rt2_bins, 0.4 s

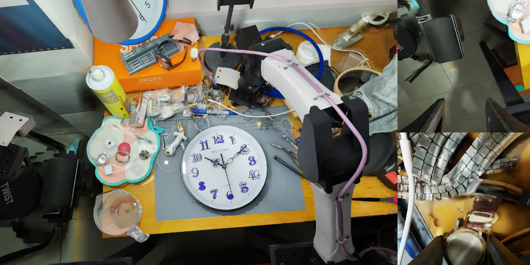R 457 -141 16, 1 18 -98, 93 -37 -5, 36. L 269 376 188, -1 0 -100, -34 -94 0, 35. Camera 146 -1 760, 27 -2 -96, -8 -100 0

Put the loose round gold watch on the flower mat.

0 128 128 127 128 128 129 169 128 128 128 128 128 128 156
